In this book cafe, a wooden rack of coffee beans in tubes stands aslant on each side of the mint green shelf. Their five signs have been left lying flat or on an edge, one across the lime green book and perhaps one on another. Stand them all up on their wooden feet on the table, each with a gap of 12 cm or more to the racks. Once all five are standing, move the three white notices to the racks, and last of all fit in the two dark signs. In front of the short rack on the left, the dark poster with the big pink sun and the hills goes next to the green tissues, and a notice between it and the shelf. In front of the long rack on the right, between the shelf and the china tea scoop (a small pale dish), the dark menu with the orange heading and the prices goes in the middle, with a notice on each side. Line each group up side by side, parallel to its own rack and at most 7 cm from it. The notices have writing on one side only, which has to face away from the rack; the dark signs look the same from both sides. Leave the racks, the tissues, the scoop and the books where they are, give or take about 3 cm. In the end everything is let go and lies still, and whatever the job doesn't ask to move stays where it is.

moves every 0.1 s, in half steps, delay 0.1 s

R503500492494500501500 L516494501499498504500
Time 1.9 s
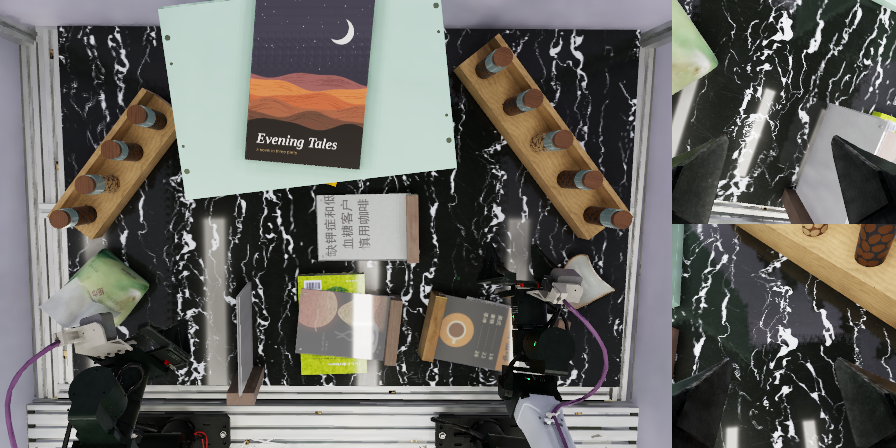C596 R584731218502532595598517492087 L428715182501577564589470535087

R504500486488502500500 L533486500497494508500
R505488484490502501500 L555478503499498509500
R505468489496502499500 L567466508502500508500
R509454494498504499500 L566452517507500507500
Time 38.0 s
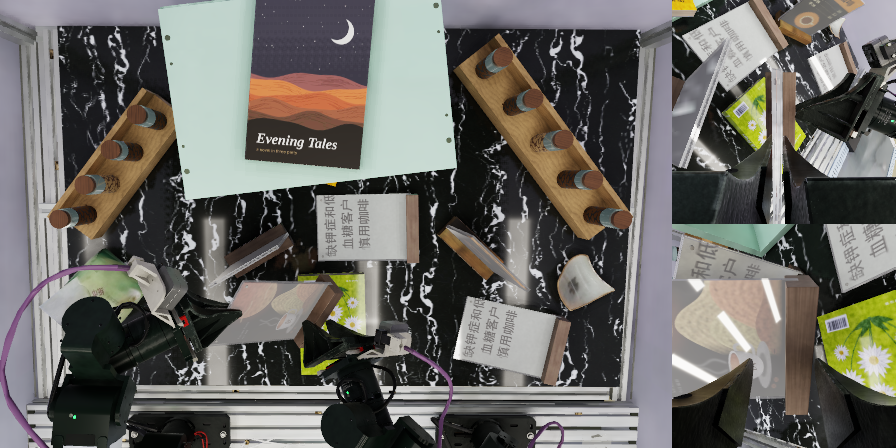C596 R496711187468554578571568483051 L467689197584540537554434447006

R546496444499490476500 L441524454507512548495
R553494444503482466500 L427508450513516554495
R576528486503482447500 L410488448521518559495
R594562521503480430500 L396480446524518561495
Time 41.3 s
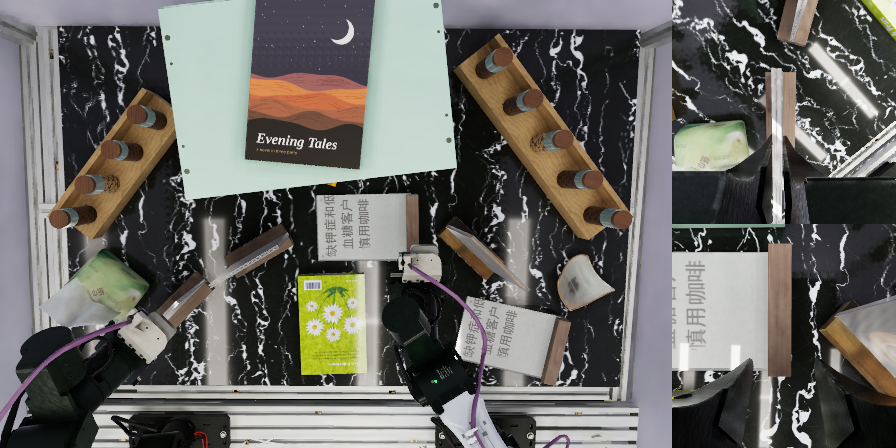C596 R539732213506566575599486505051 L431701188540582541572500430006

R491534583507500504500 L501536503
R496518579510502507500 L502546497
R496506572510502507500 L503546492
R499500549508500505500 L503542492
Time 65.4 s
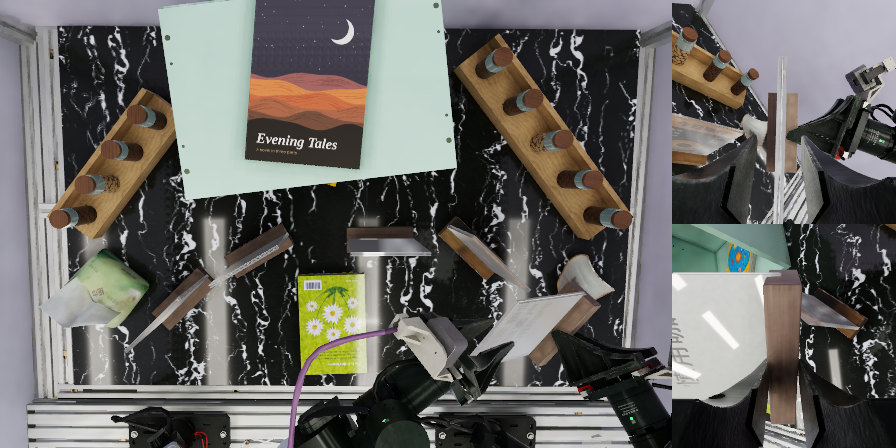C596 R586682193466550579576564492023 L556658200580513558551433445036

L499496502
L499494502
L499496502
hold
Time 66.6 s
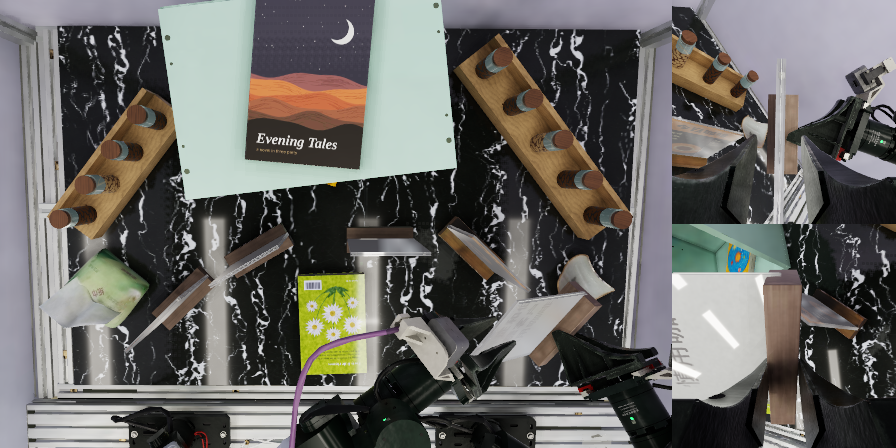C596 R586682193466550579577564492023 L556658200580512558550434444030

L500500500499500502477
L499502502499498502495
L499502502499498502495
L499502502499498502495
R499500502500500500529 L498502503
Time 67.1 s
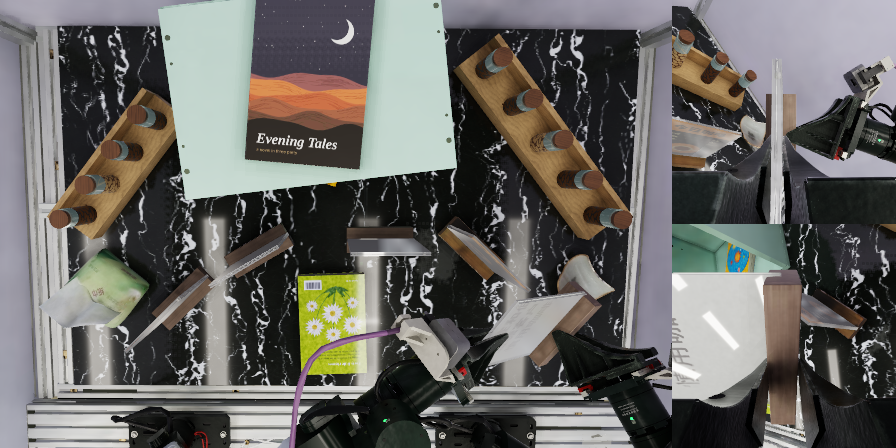C596 R586682193466551579577564492023 L556658199581512558550434444006

R499500502500500500529 L498502503
R488506490496494502527 L502512494503506507495
R479518477492488504500 L507504483507514507495
R485508457491490506500 L503486478517526511495
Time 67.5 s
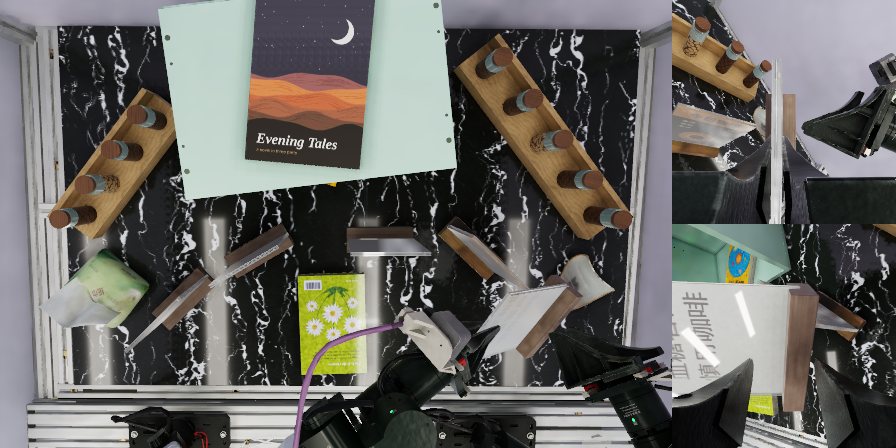C596 R586681193466550580577563493051 L555664200578520559556437446006

R496496440491492506500 L496476476523538513495
R512478434494498501500 L488468463527548518495
R518468433498500499500 L481464452528554519495
R506476439498498499500 L476474441531558523495
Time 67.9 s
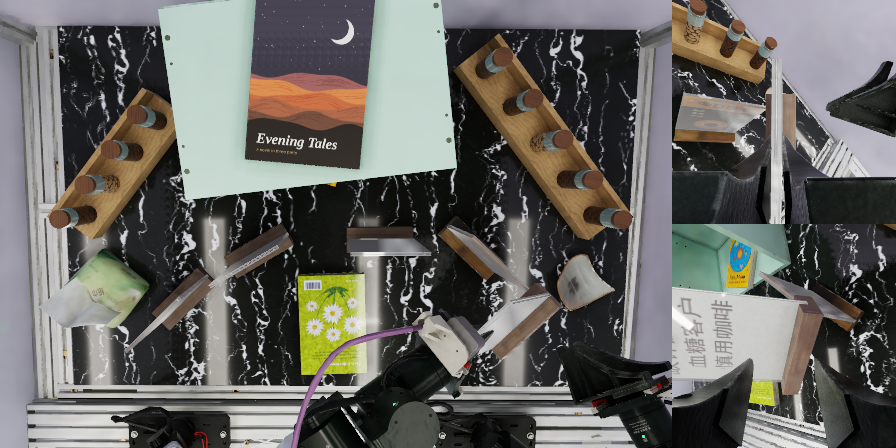C596 R589677188467550580577564492051 L554668197583528549556448435006

R496488447 L473484428533562526495
R487500458494494506500 L473508428532564531495
R484502466496494507500 L470530433532562535495
R484504473496494507500 L472542444533562534495
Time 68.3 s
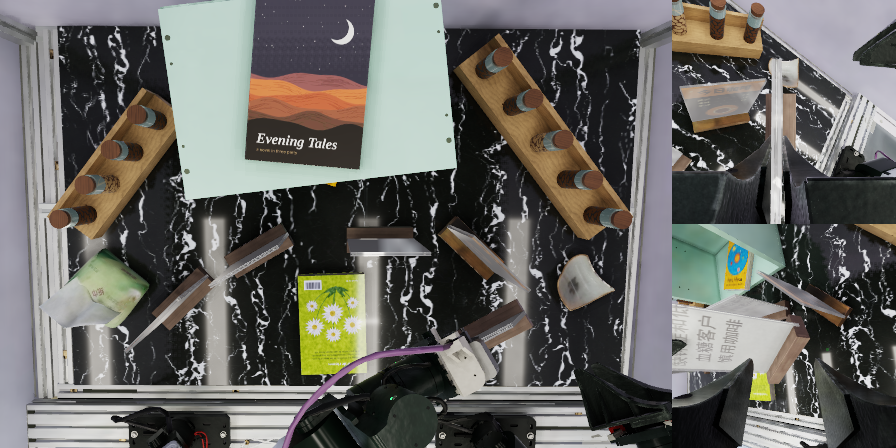C596 R592673182470550581578562492051 L551672191587539531545466417006

R488506475496494507500 L478544457535562530495
R487504480496494507500 L486556467534562529495
R489504481495494508500 L490572475532560531495
R489506481495492508500 L504578483528554526495
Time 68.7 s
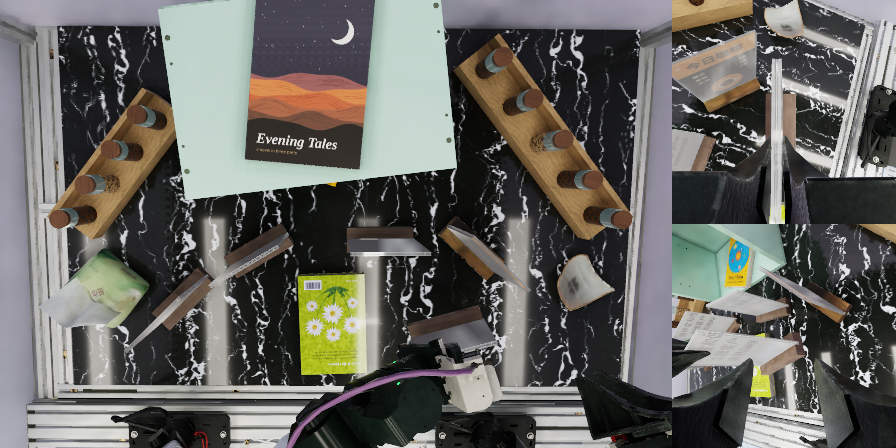C596 R592672180470549581579561492051 L547681186584552518530484406006

R489508481493492510500 L513574487527550520495
R492506483495494508500 L514568483516540513495
R495504485495496508500 L510566478506532509495
R494504487495498508500 L508534474502522501495
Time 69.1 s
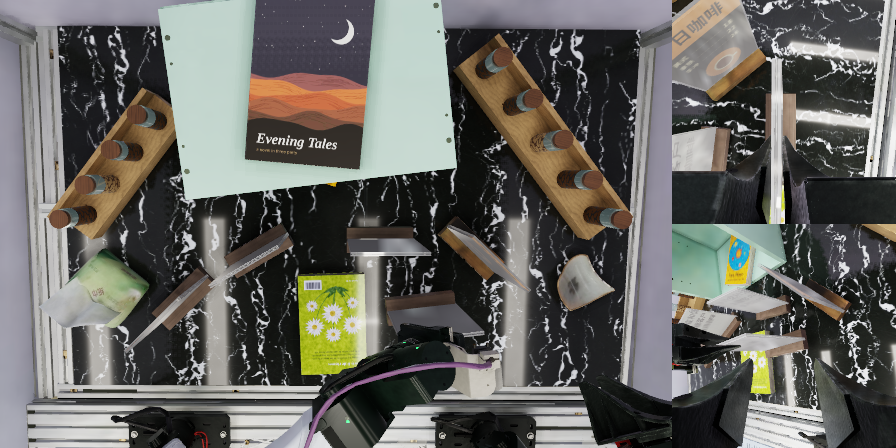C596 R594671179469550581579561493051 L546698187574566508511499401006

R490508489496496509500 L507518471498518496495
R487510491496496509500 L509506472496514495495
R484512492496496509500 L512498474496512492495
R486512493496496509500 L514494475497512491495
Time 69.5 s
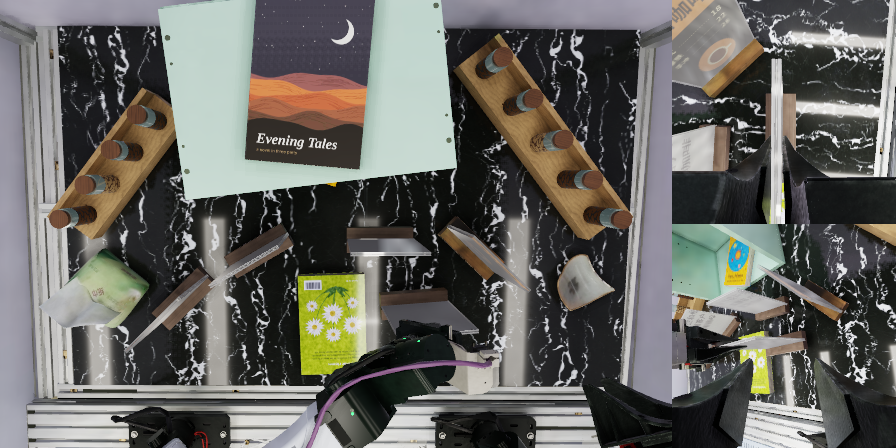C596 R594670178470550581579561492051 L545702186572569506508501400006

R486512493495496508500 L514494475494512491495
R487512491495496508500 L513492477496510492495
R490512493495498508500 L511486483497508491495
R495510497496498507500 L507486490500504493495
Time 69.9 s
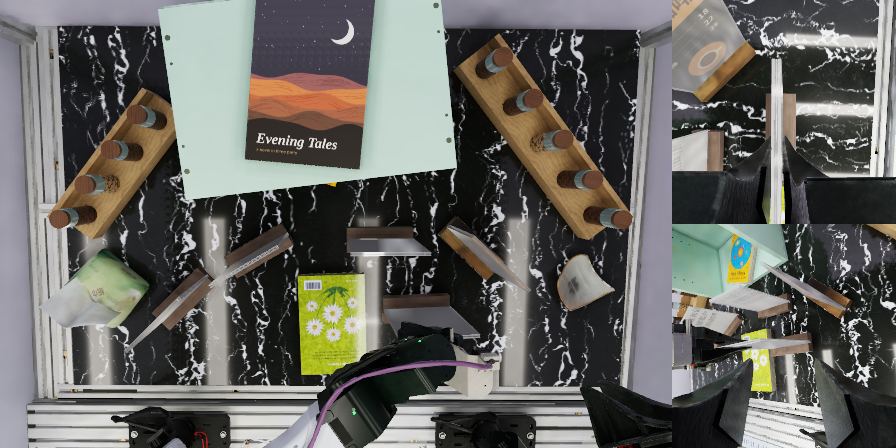C596 R593670178468550581578562493051 L547703184574568502504499400006

R498508499 L502488497
R500504500 L497486501
L498482503
L496482502
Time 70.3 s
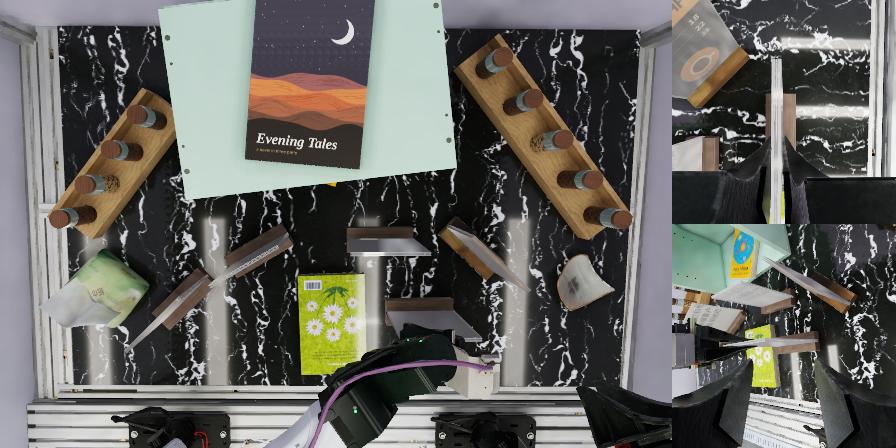C596 R593671177466550579576564492051 L548704183575567500502498400006

L497484501
L497484501
L497488501
L497492501
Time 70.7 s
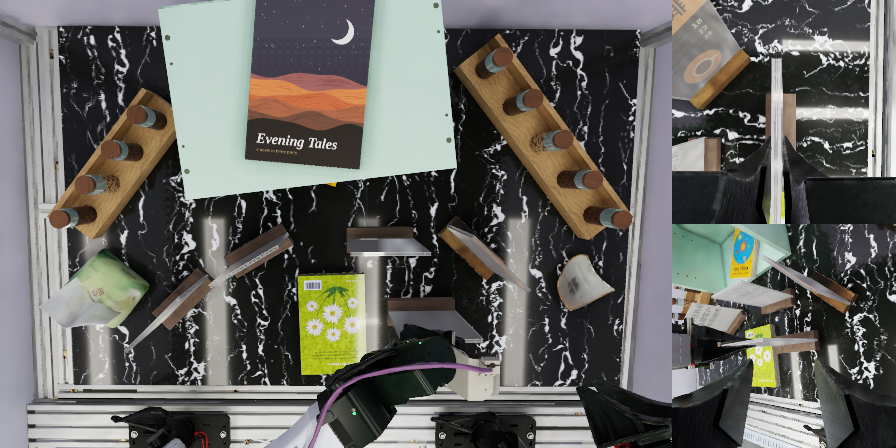C596 R593671177466550579576564492051 L548702183575566501502499400006

hold
L499504502
L499506502
L499504502
L499504502
L499504502
L499504502
L499504502
L499504502
L499504502
L502512504
L504518505501500498495
L504528505
L504534505
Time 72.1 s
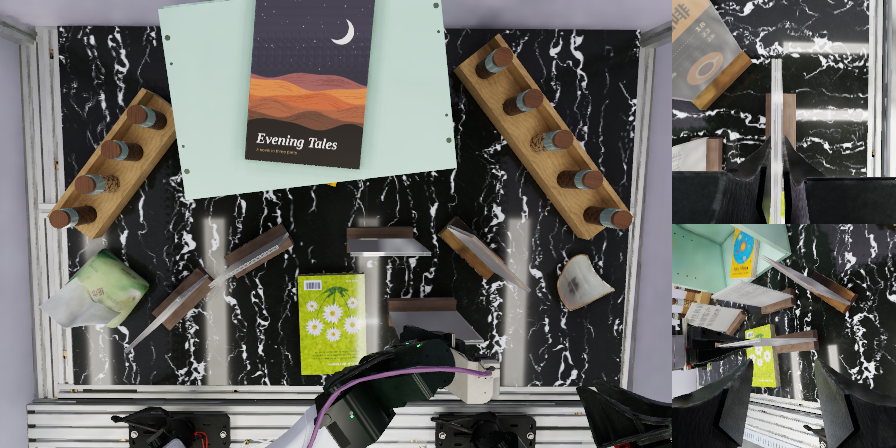C596 R593671177466550579576564492051 L547701183576565501502499400006

L502530504
L506520506
L504516505502500497495
L502514504
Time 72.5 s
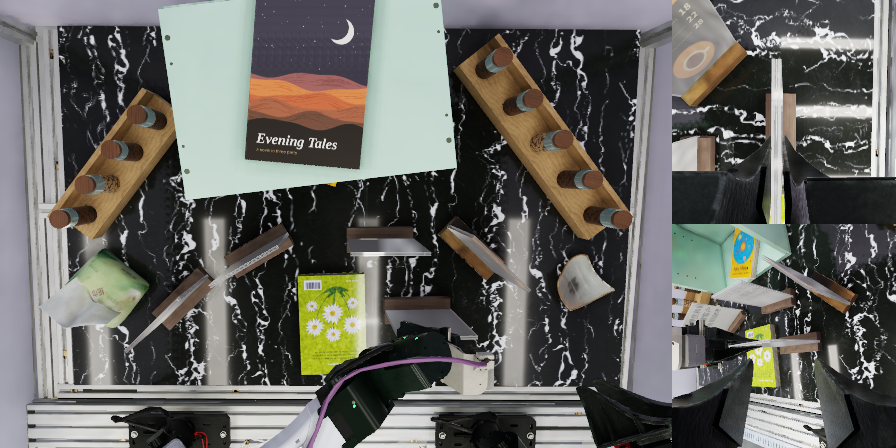C596 R593671177466550579576564492051 L547708183575567500502498400006

L502508504501500498537
L501508503501500498537
R501498503505498496500 L492514495497500505532
R502496504507496493500 L483524486493502510500
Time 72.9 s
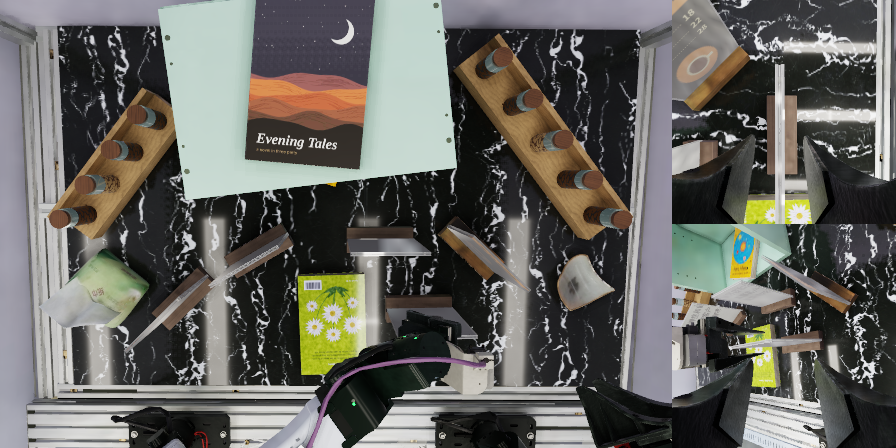C596 R593671177466550579576564492051 L548708184576565502502500400041

R491498513511484490500 L460508481490502515500
R483502522515472488500 L442490476488504518500
R474506533519460486500 L424446484491502513500
R465512542520450484500 L421404493497502505500
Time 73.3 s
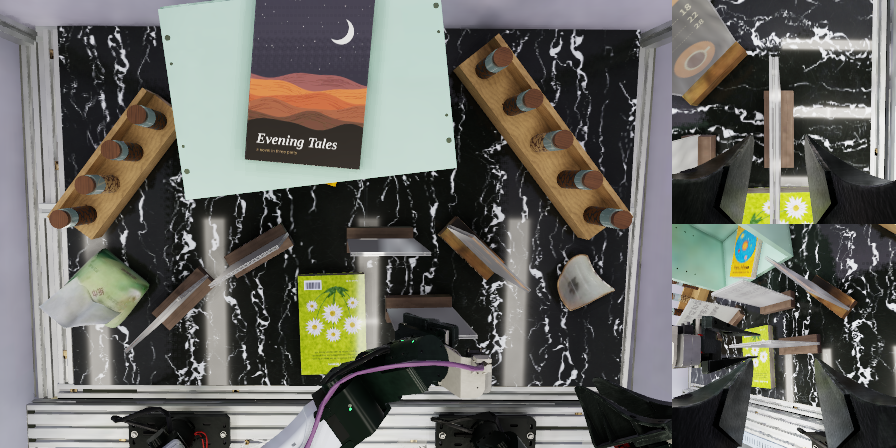C596 R591671178463548579579561500051 L545706182574567500502498400042

R458518549521442483500 L405394517498496499500
R450520554524436482500 L393406532499492497500
R444520556528434480500 L378452537495488504500
R442518560530434479500 L375490538492486509500
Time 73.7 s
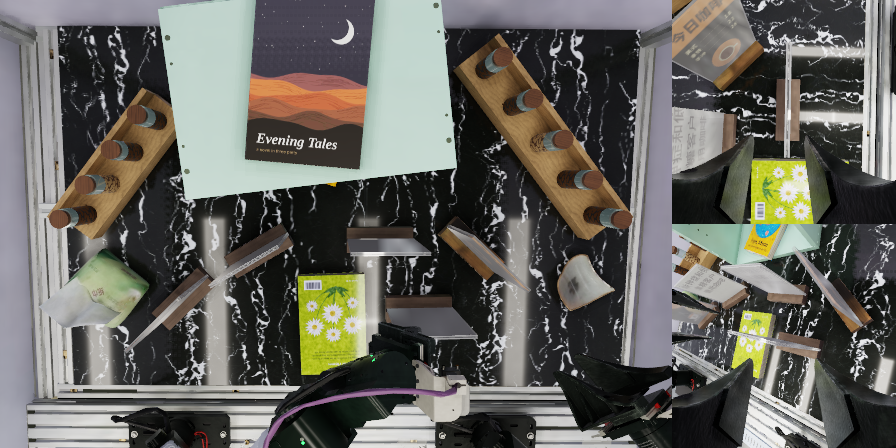C596 R584674185444545569578556528051 L533686186578562506506503400042

R439514560533434479490 L373524534487484513500
R437512564536434478490 L370548530485484516500
R432518563536434481493 L369554532483482515500
R428522563536434481500 L371552533485482512500
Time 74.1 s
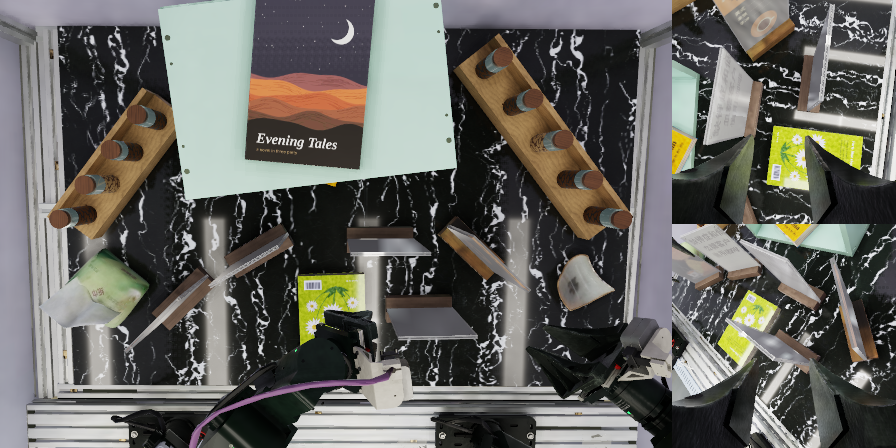C596 R575677192428543555570546555042 L517681193578561515516504401042

R422526561535434483500 L370550530486482510500
R417528561535434483500 L370550527487482508500
R412532557535434483500 L371550525487482506500
R410536553534434484500 L373552527488482504500
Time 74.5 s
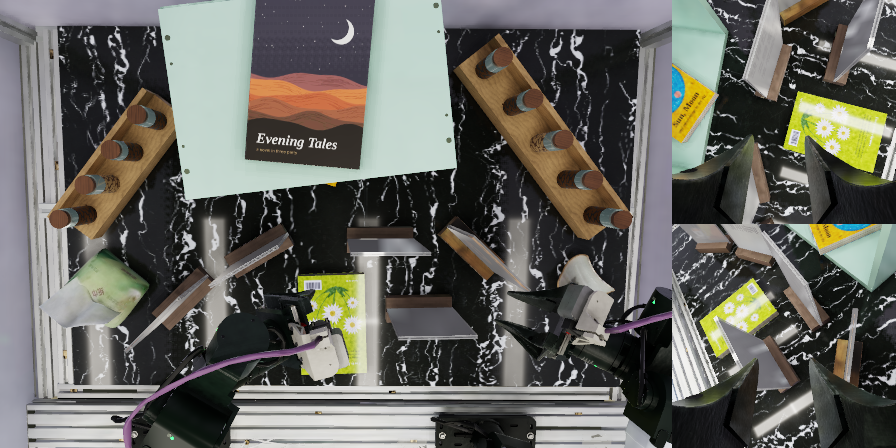C596 R563682202417543535549530582042 L496683200574563525529504404042

R406542548533436483500 L373556527488480504500
R406548546531436482500 L375556526488480504500
R404550540525444483500 L379562521486478503500
R407550540520450484500 L381566518483478501500
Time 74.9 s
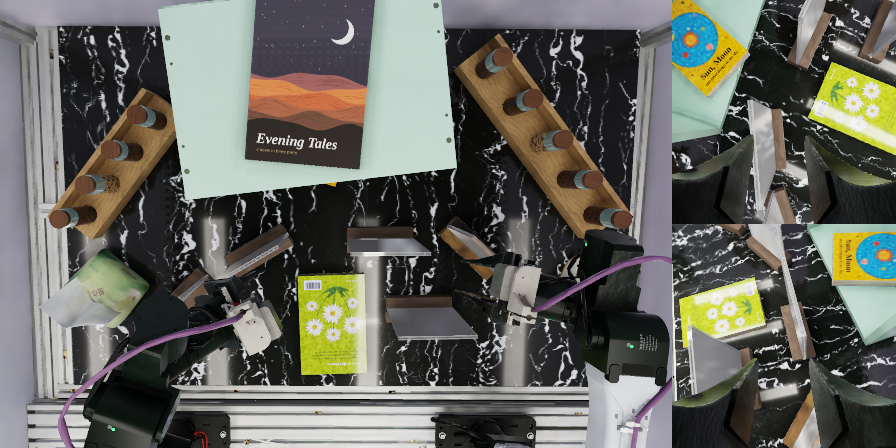C596 R547687211411543513520511597042 L475685206569563536543505410042

R441540521510468488500 L422560506483486501500
R473526509505482489500 L463548498486496500500
R502516494499494490500 L498538489487504498500
R509508494498498492500 L506534487487508498500
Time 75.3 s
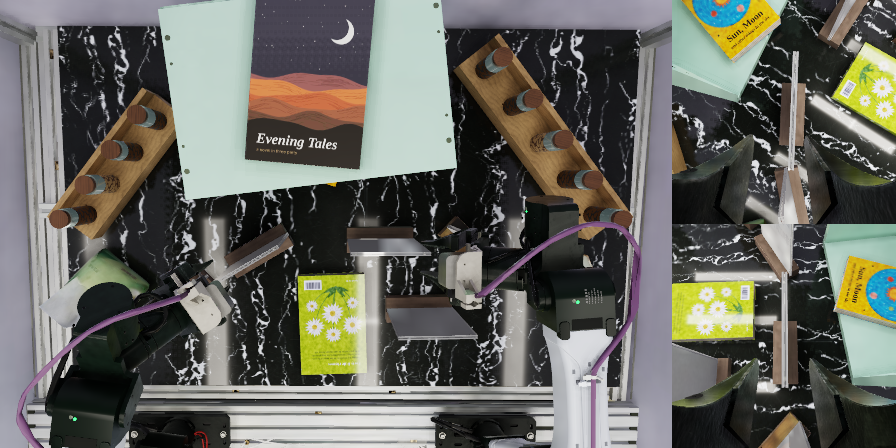C596 R534692217411546499499500600042 L459689210563564544555504416042

R508508496496498492500 L506534487487506498500
R508508496496500492500 L506534487487506498500
R508508496496500492500 L503534488487504498500
R505514496494500494500 L502528489488504500500
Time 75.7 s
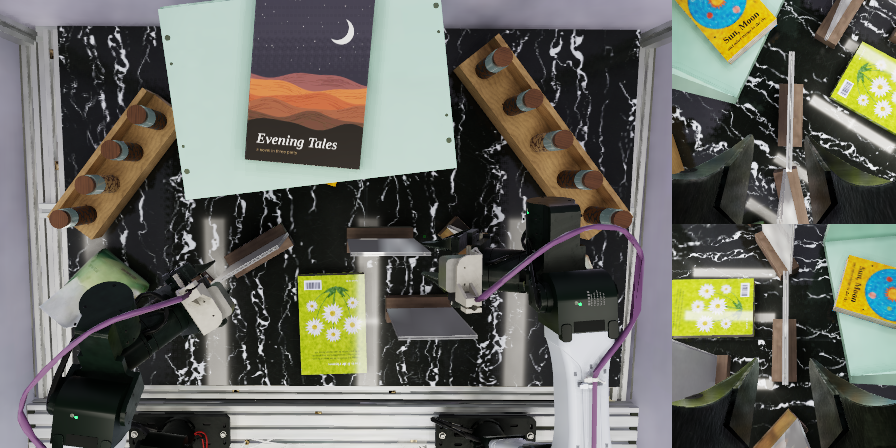C596 R534691217412547498498499600042 L459690210564564543553503416042

R504512498 L502522494490502501500
R502508501 L501518496492500502500
L499514497493500500500
L498506499
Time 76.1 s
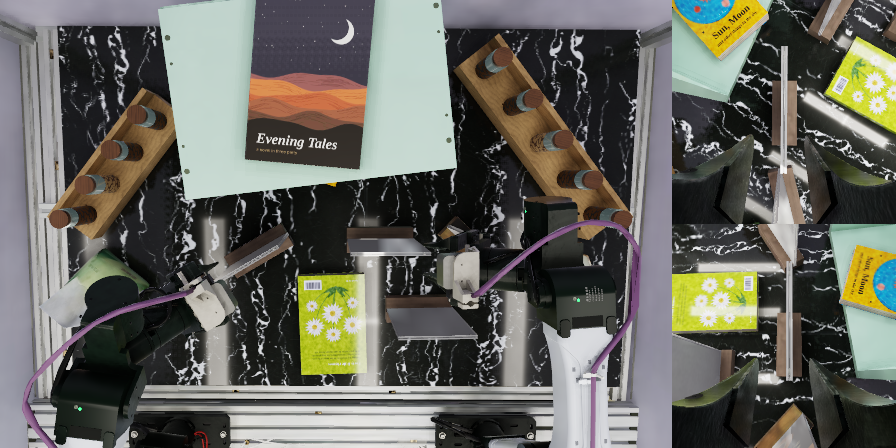C596 R535693216413549497498502600042 L460693209565565540552500415042

R499494502
R499496502
hold
hold
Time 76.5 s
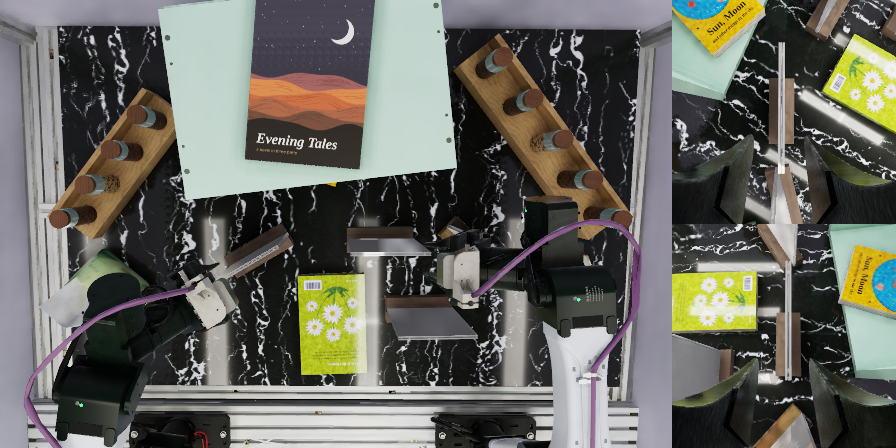C596 R535693216413549497498502600042 L460694208565566538552498414042

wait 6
R481518518506504502500 L514514519507496500500
R464538536512506503500 L526530536513494499500
R451558530509506504500 L534552536510494499500
R442556515508504503500 L535566530504494501500
R448538499506500502500 L526564526501492503500
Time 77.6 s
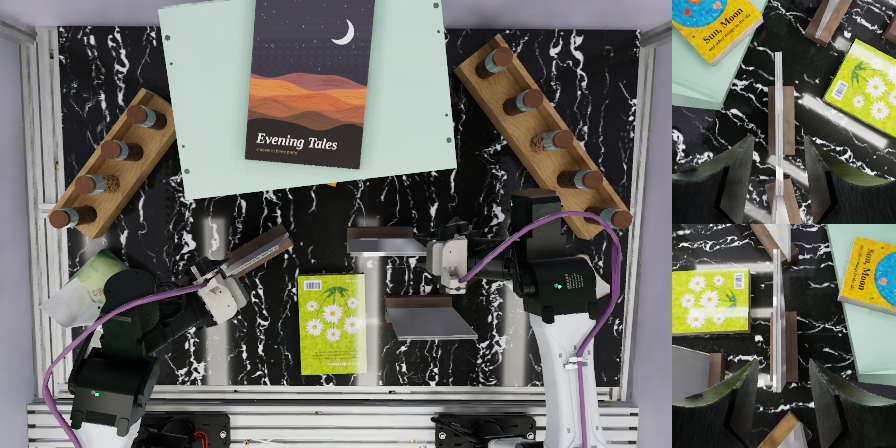C596 R532703218413549498499503600042 L464699210566564538550499413042

R458524491504500501500 L518560519498492503500
R474502495506502499500 L508538517499492504500
R488492497506504499500 L502520516502492504500
R494482498507504500476 L496506514505492503476
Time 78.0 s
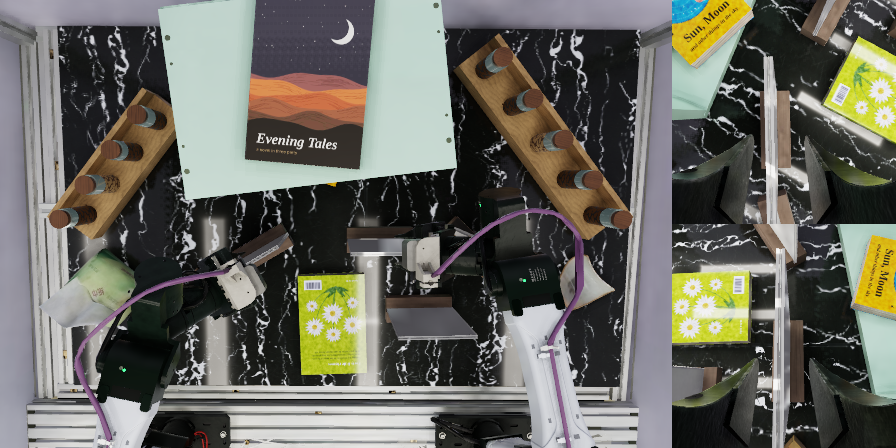C596 R526710217413549496498505600042 L468707211566566536549497413042

R497480498506502499476 L495504511503492502476
R498482496506502499482 L495506508502492504482
R498484496 L496506507501492503500
R496484495 L494504506501492503500
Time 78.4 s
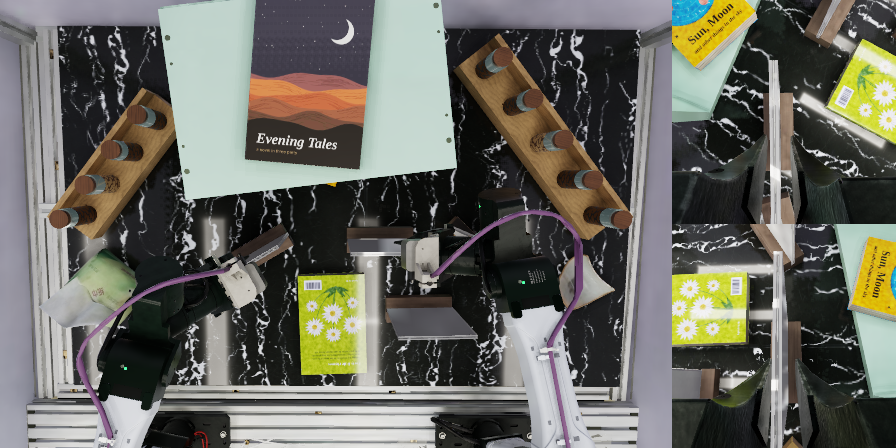C596 R526709217413549497498504600018 L468707212566566537550498414019

R496488495 L497502505502494501500
R497498498
R500506500
R502510501 L500494500
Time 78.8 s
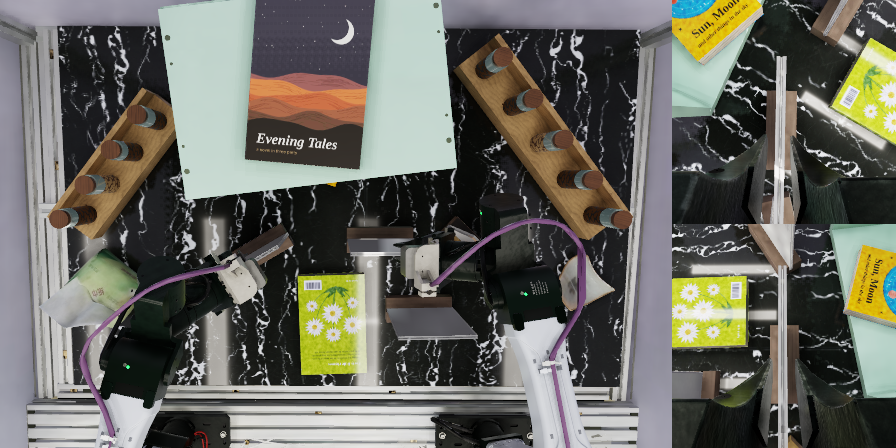C596 R525706217413549499499501600018 L467709212564566539553499415018

R502508501 L501494498
R502508501 L501494498
R502508501 L501494498
R500506500 L501494498
R500506500 L501494498
R502506501 L501496498
R502506501 L501494498
R500506500497500501481 L501496498500502500482
R500506500497500501481 L501496498500502500482
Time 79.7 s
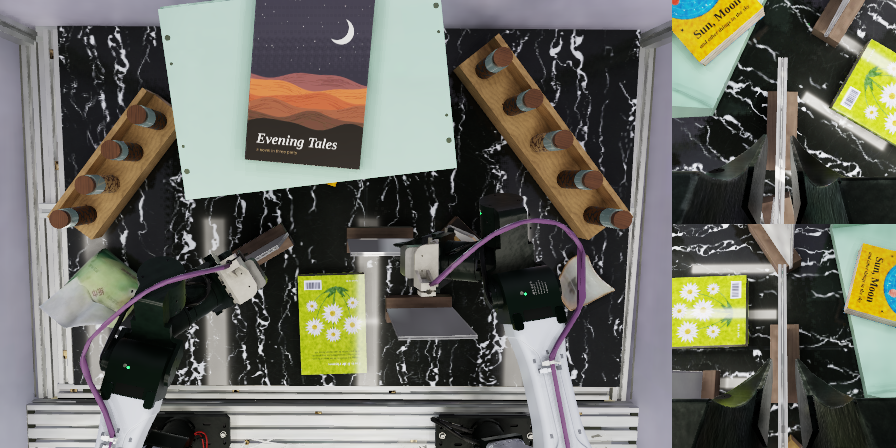C596 R525707217413549499499501600014 L467708213564566539553499415015

R500506500497500501489 L501498498500502500490
R500506500497500501494 L500498500500502500495
R502508489491500499494 L498504489494500501495
R503510481487500498494 L497512479489500502495
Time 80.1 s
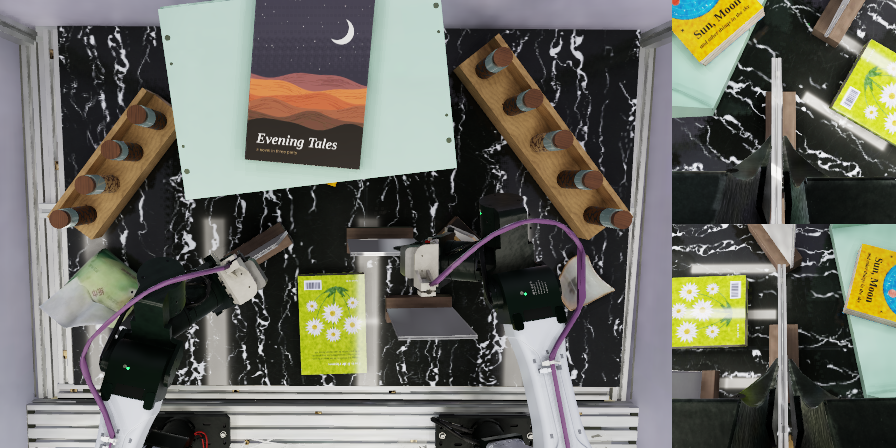C596 R525707217413549499499501600006 L467708213564566540553499415006

R502488482483502496494 L499484483492502502495
R502466487482504498494 L500458486494504501495
R510424485482512498494 L492444495496504502495
R517384482488518500494 L484434513503504502495
R523342479496526502494 L473436530510504499495
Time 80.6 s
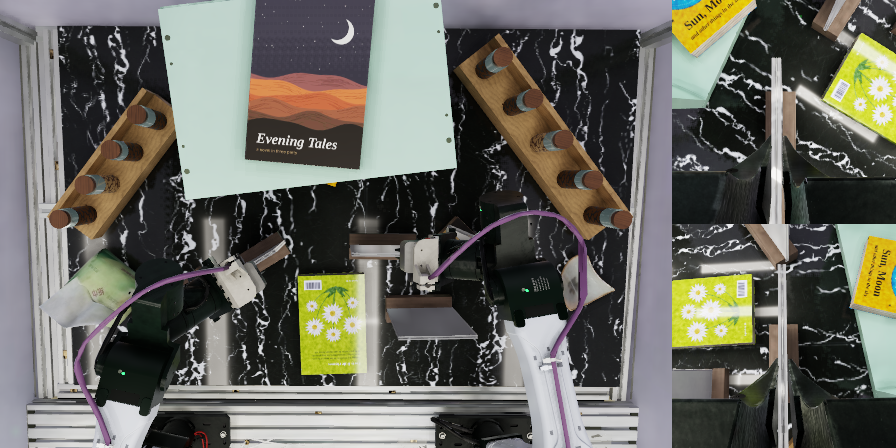C596 R526705216414551497501509600006 L467705210563569536553496415006

R528308480507530504494 L463446538510502499495
R536284474514536507494 L449462541506500502495
R541274470519538508494 L446472539
R547280469522542510494 L443472532502500501495
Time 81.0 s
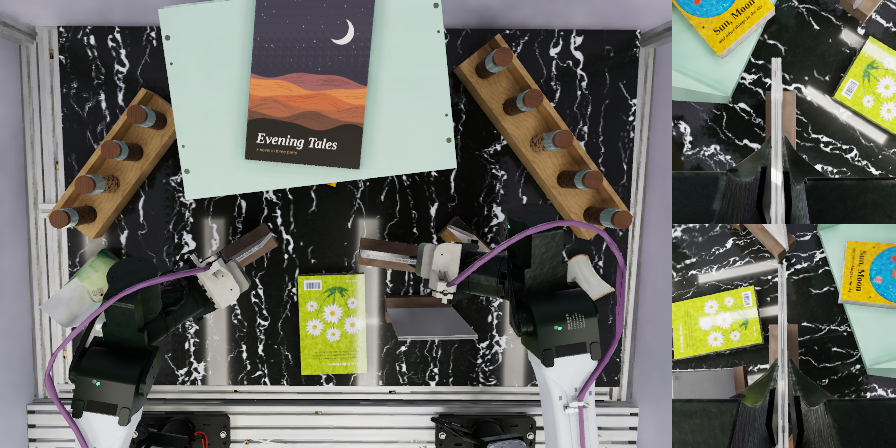C596 R530686216415553508515509598006 L461698214561569539554500416006

R550290471522544510494 L439470527501498498495
R567306489531548508494 L428464529502492497495
R581312508538550508494 L419462536505488496495
R600350544541552503494 L419468550505484496495
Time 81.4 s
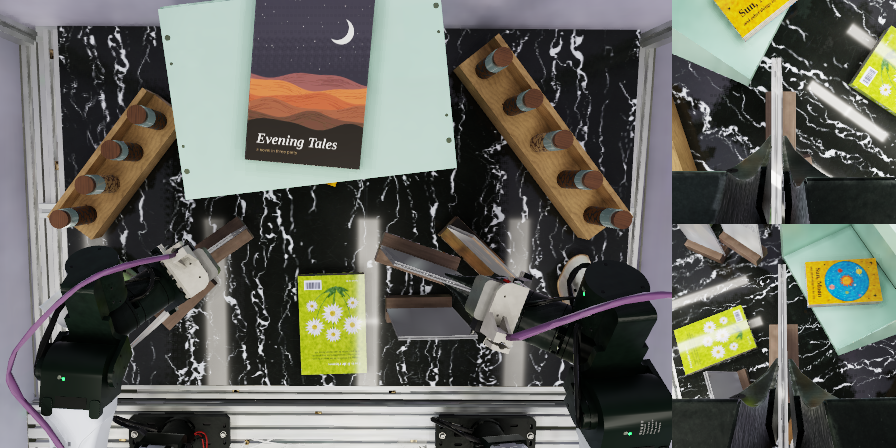C596 R538660216418549531536501593006 L450694217557570542559500419006

R613384572540552500494 L423478559508482496495
R605442600530546498494 L437488567506484494495
R594486626523542498494 L448494569506484494495
R568522645517534499494 L460492576509486494495
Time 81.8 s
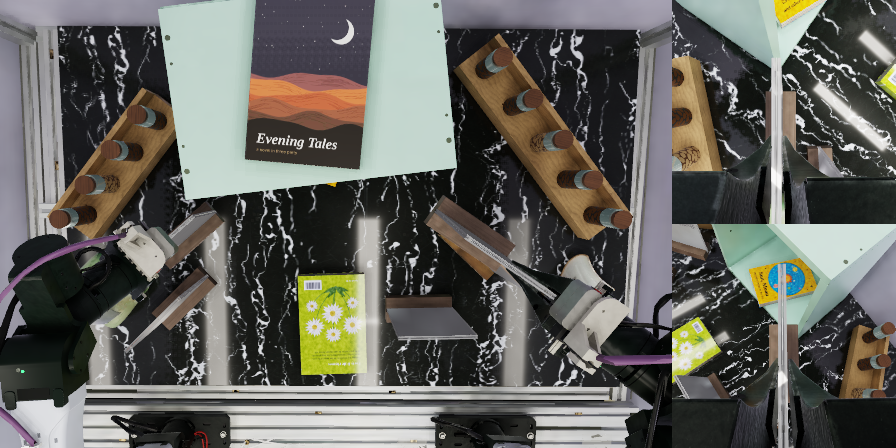C596 R555649225430545555558492581006 L438693223552570548567500426006

R551536648516530498494 L467490579509484494495
R528540643516524501494 L471490581510484492495
R517540638518522502494 L474490583512482493495
R506544633518520505494 L474492583512482493495
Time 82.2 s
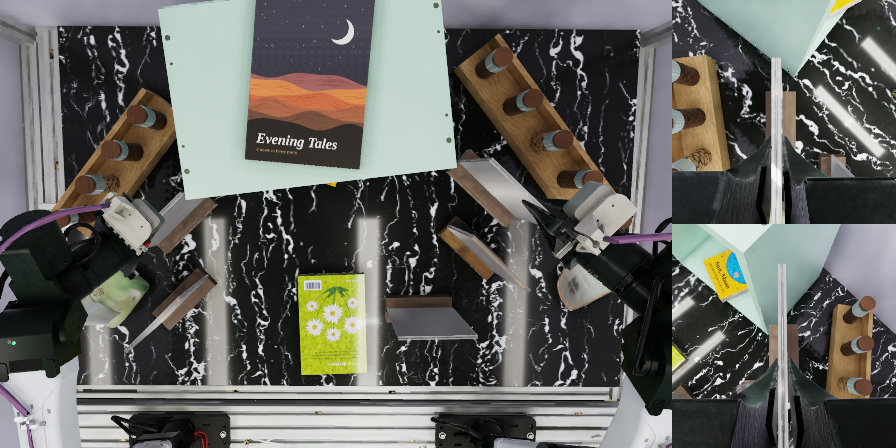C596 R563666244438551560569497572006 L435695231551570550571498430006

R495546631518520505494 L475494582510480495495
R485552624518518505494 L476494580512480496495
R480556621518516505494 L476496580511482498495
R478552610521512504494 L480494582516484498495
